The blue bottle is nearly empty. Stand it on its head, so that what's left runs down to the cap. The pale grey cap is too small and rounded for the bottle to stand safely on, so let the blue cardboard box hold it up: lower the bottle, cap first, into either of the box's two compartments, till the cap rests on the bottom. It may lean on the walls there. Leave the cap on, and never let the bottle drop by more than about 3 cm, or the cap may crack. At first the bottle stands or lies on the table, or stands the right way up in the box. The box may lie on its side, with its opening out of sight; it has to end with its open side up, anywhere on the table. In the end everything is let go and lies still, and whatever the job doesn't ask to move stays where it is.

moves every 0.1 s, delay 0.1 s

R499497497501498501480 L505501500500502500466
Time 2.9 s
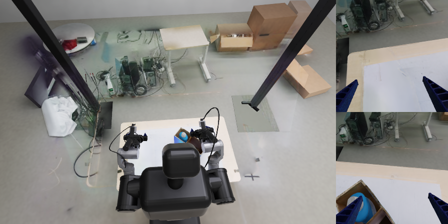C558 R555799403484558580598498521104e571794297 L441801394506560580600499494103e438795287

R498495494501497502480 L511502500500505500466
R498490488503494504489e528495487 L523504500499509501479e478495501
R496485484504491506500e538492480 L531506500498513502500e471493503
R499484481504491506500 L536507500498515502500
R497483481505491507500 L536506502499515501500
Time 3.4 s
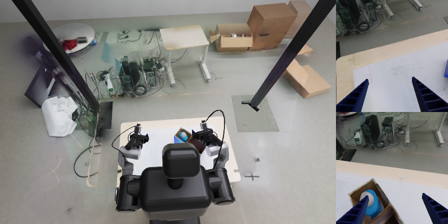C558 R551792396466550579593507536085e582791290 L455803394521562576597500474070e431793289

R499486484504492506500e522491479 L531505501499513501500e484494509
R499486484503492506500e523490480 L530505501499513501500e483493512
R497484482504491506500 L534506501499514502500
R498486484504493505500 L531505501499512501500
R499487484504493506500 L531504501499513501500
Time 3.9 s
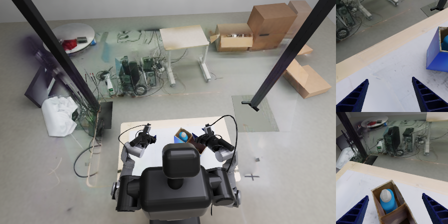C558 R549785388450541576586514549085e589788282 L470806395535563569589501454070e427791294

R496484482504491507500 L533505501499514501500e495494518
R500488485503493506500 L530505501499512501500e496494517
R499487485504492506500 L530506501499513502500
R497485483504491507500 L535505501499515501500
R499488486503493505500 L531504501499512501500
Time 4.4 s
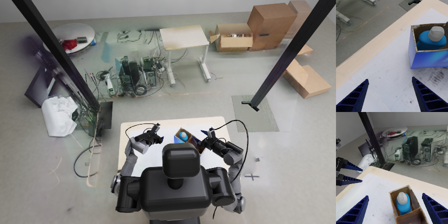C558 R546776379432527568574520565085e591786275 L486809395550566557575501433070e427789303

R498488485503492505500 L530505501499512501500
R496485482504490507500 L535506501499515501500
R498488485503492506500 L530505502499512501500
R498488485503493506500 L531504501499512501500
R496486483503492507500 L532505500499513501500
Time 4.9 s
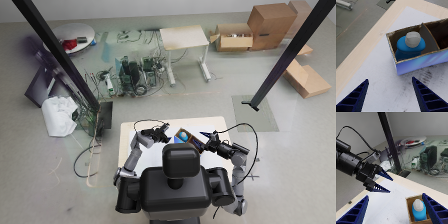C558 R543767369419513557558523578085e592785273 L504812395561568542556501417070e430786314

R497488485503492506500 L530504501499512501500e506489523
R499494492502496503500 L517503501499507501500e500491515
R499494494501497503500 L512502501500506501500
R498492492502496503500 L514503500500506501500
R499493493502496503500 L515502501500506500500
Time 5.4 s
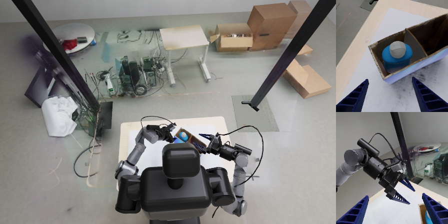C558 R542763365414506550550524583085e591785273 L512813395564569533545501411070e433782321

R499495495501496502500 L513501500500505500500
R499496496501497502500 L510501501499503500500
R499496497 L509501500499503500500e498493509
R499497497501499501500 L506501500500503501500e496492509
R499497496501498501500 L505501501500503501500
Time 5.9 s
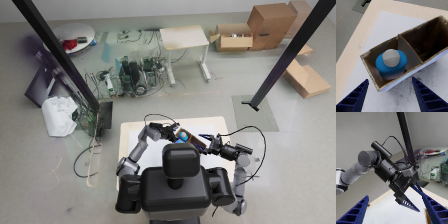C558 R542761363411503546546524586085e592785274 L517814396566569528539500408070e435780325

R499497496501498502500 L507500500
R500497497 L507501500500502500500
R500498498501499501500 L505501500
L503500500
Le497496503
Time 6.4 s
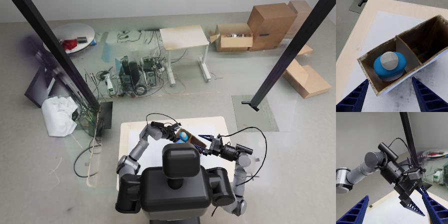C558 R541760361410500544543524587085e591785274 L519815396567570526536500407070e435779327

Le497496503
hold
hold
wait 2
L502502501
L504504502
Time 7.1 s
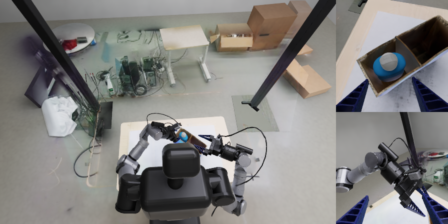C558 R541760361410500544543523587085e591785274 L520815396567569526536500407070e436778327

L508509504
L512512505
L516516506
L518518507e511495508
L516518506e509493509
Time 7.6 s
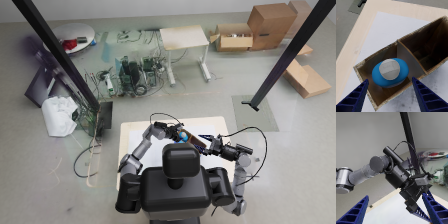C558 R541760361410500544543523587085e591785274 L526821399568569526536500407070e440778329

L512516506
L509512504
L506507502
L503504501500501500460
L502501500500501500460e498496504
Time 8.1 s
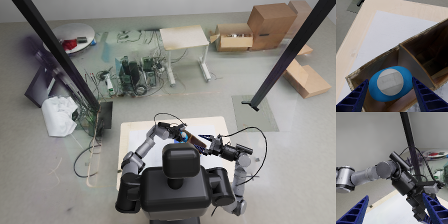C558 R541760361410500544543523587085e591785274 L530826400567569526535500406047e444776331

L500500500500500500460e497496503
L499501500500500501463
L500501500500500500463
L499500500500500500463
L499500500
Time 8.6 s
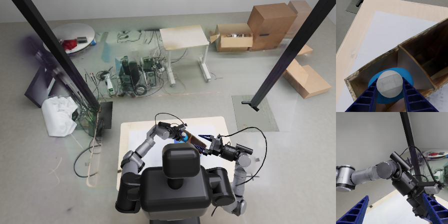C558 R541760361410500544543523587085e591785274 L531826400567569526535500406037e443775332

hold
L500495500
L500489500
L501475501
L502464502
L502459502
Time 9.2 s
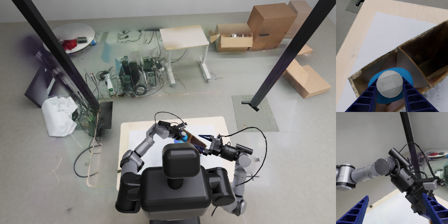C558 R541760361410500544543523587085e591785274 L530816400567570525536499407037e441772334

Re504497499 L502460501e491483513
Re504497499 L501464501e492483512
L501465501
L502463500
L502463502
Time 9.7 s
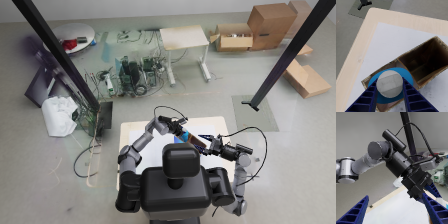C558 R541760361410500544543523587085e592785274 L530800400567570525536499407037e439766339

L501464501
L500463500
L501465501
L499468500498499497490
L497469498495498495490
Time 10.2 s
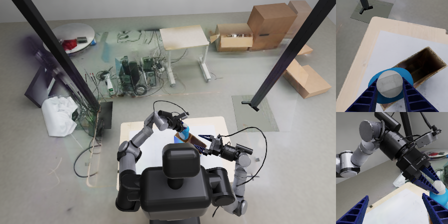C558 R541760361410500544543524587085e592785273 L530783400568569524536496407037e438760343

L494477497493497491490
L493486496491496489490
L489496495488495488490
L489498494487495486490
L489499494486495486490
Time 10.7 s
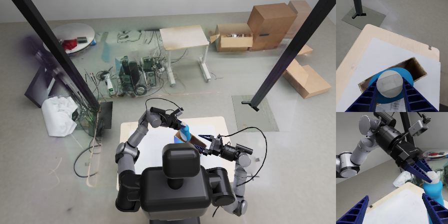C558 R541760361410500544543523587085e592785273 L526778397579558518539473412037e435763340

L489499494487495487490
L489499496487494486490
L488500495486494486490
L489499494486495486490
L490499494487495486490
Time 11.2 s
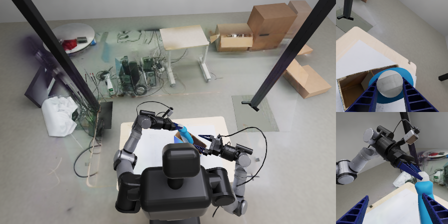C558 R541760361410500544543523587085e592785273 L520778394590541513536444426037e431771332

L489499495487495486490
L489499494486495486490
L489499495486494486490
L489500495486494487490
L489499494487495487490
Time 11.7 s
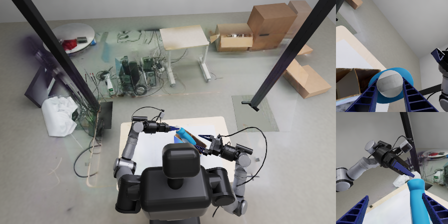C558 R541760361410500544543523587085e592785273 L515778391597521514526420445037e429779323

L489499494487495486490
L489500494486495486490
L488501495486495486490
L488500495487495486490
L488501495487494486490
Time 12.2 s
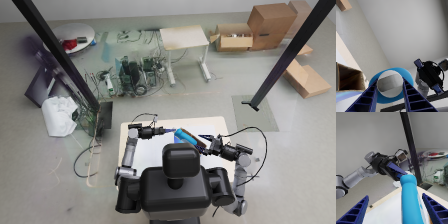C558 R541760361410500544543523587085e592785273 L509778388598501520507406467037e430786312

L489500494486494486490
L489500494486495486490e498508477
L488500494487495486490e497507478
L489503494487495487490
L490501493487496487490
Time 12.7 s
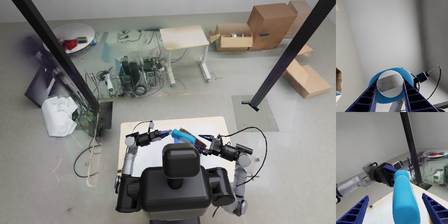C558 R541760361410500544543523587085e592785273 L503778384593481532483402493037e431791299

L488500494487495486490
L489500495488495487490
L491500495489496489490e494501481
L492499497492497492490e490499485
L497502496496499497490
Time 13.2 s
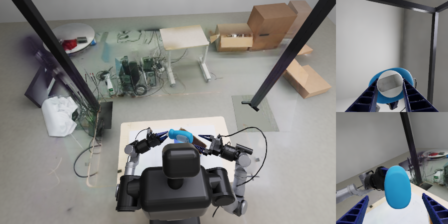C558 R541760361410500544543523587085e592785273 L498779382586472543465407508037e433794289

L498499497496499496490
L496499497494498494490
L495500497494498493490e496499489
L497499498496499495490e492498494
L499501498497500497490
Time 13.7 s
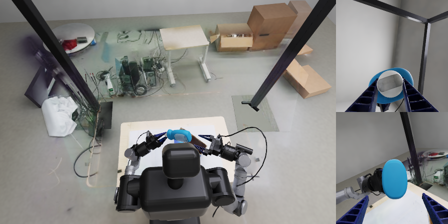C558 R541760361410500544543523587085e592785273 L496779381582468548457411515037e432794285

L498500497497499497490
L499499498498499498490
L500498499
L501498500
hold
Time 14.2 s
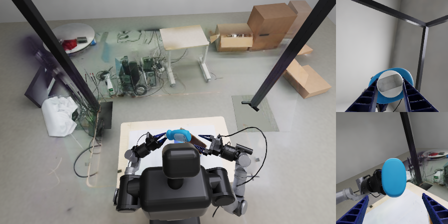C558 R541760361410500544543523587085e592785274 L496779381581467549455412516037e431793284

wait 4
R496500502
R493500503
R486500506
R481500509
R475499510501500502500 Le491497501
R472499512 Le490497501
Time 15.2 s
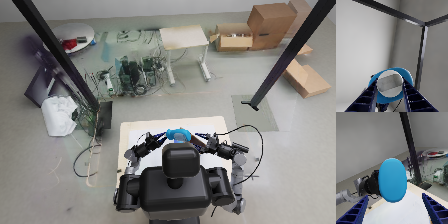C558 R534761365411500545544524587085e590786276 L496778381580467549454413516037e431793284

R473499511
R476498509
R483499506e501500504
R489498504e504499501
R495500502500500500460
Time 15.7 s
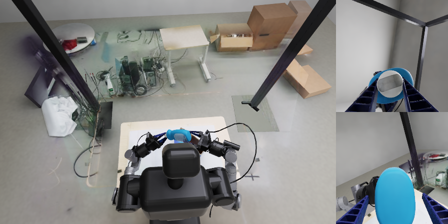C558 R524761369411499545543524587085e587788279 L496779381581467549454413517037e429793284

R498499500501500501460 Le494498501
R499499500501500501460 Le494498501
R500500500500500500460
R500500500500500500460
R500500500500500500460
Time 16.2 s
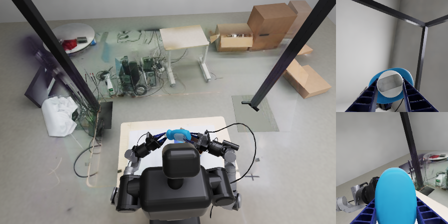C558 R524761369411498545543524587051e587788279 L496779381581467549455412516037e428792284

R500500500500500500460
hold
hold
L500500499500500500538
L500500499500500500538
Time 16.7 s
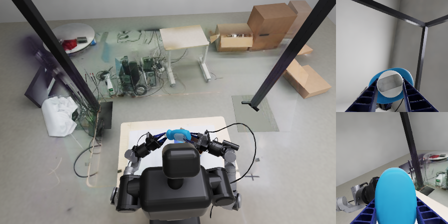C558 R524761369411498545543524587051e587788279 L496779380581467549454413516051e428792284

L500500500500500500533
L499501501500500500513
hold
hold
hold
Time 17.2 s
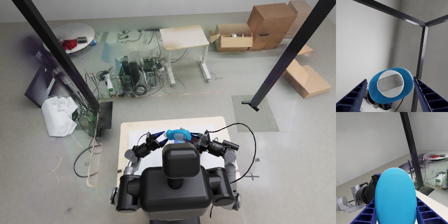C558 R524761369411498545543524587051e588788280 L496779381581467549454413516074e427792285

hold
L494502500
L488506500
R501501501499500498490 L478513502
R503502502498500497490 L471517503
R502501501500500497490e511495501 L477513503
R505503502499500494490e517492504 L477513503
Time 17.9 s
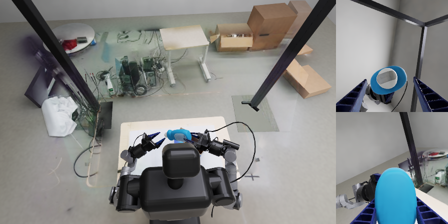C558 R525762370411503545545524586051e592786281 L485785381581467549454413516074e425791286

R509507502496500490490 L473515502
R508505503497501492490 L477514503
R509506504497501490490 L485509502
R514510506495500485490 L487507502
R517510507495500482490 L491505502
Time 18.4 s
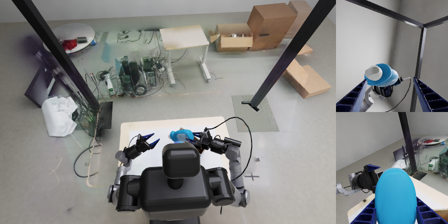C558 R530766372413522545549522584051e601781286 L476789381581467549454413516074e423790288

R517510507494501482490 L498502501
R517511507494501482490
R516510507495500483490
R517511507494500483490
R517512508494500483490
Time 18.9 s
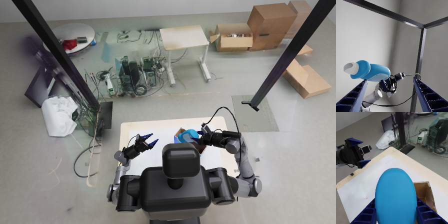C558 R540773375428556541557514581051e614766300 L475790382581467549454412516074e422790289

R517511508494501483490
R517511507494501482490
R516510507495500484490
R514508506495500487490e502481523
R511507505496501489490
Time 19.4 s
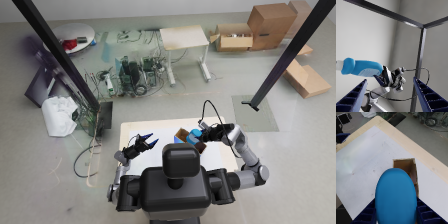C558 R547778378445576536560506580051e619754311 L475790382581467549454413516074e422790289

R506503504498500494490
R505503502498500495490
R506504502498501494490
R506503503498500494490
R506503503498500495490e503484506
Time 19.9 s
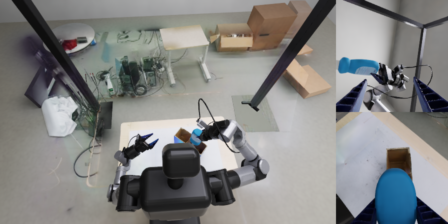C558 R550780380455583533561502579051e619749317 L475790382581467549454413516074e422790289

R505502503499500496490e504484504
R505503502499500496490
R505503502498501495490
R504502502499501496490
R502500502
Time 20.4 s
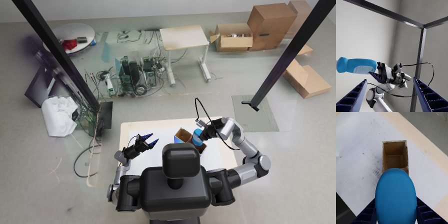C558 R552782380460586531562500579051e620745319 L475790382581467549454413516074e422790289

hold
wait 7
R500504499
R500508499
R499521498
R499531497500500501490
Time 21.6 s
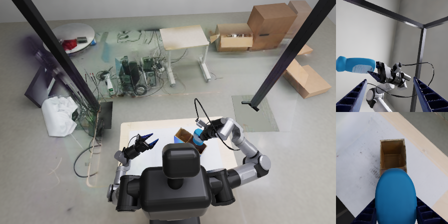C558 R553785381461586532562499579051e620746318 L476790382581467549454413516074e422790289

R499538495
R499538496
R498536496
R499536497
R499537498
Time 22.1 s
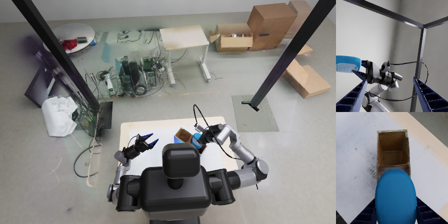C558 R553803381461586532562499579051e619755312 L476790382581467549454413516074e422790289

R499538497
R499535497
R499531497
R499525498
R499520497
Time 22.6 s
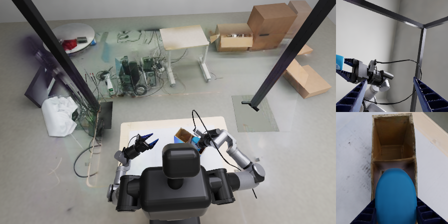C558 R553820381461586532562499579051e616762308 L476790382581467549454413516074e422790289

R499512498
R499510498
R499510499
R499510498
R499508499
